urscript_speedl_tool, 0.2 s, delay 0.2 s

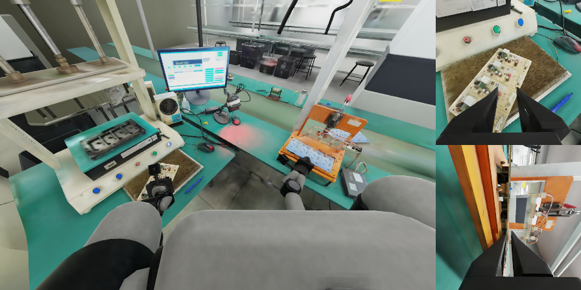R 453 557 437, 66 7 75, 7 -100 3, 9. L -264 594 333, -26 62 74, 95 1 32, 35. Base. Camera 640, 0 72 70, 100 0 0

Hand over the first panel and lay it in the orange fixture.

speedl(in_tool([0.001, 0.029, -0.015, 0.08, 0.01, 0.01]), a=5) # right
rq_move(231) # right
speedl(in_tool([0.000, 0.000, 0.000, 0.00, 0.00, 0.00]), a=5) # left
rq_move(153) # left
set_base([0.000, 0.000, 0.00])
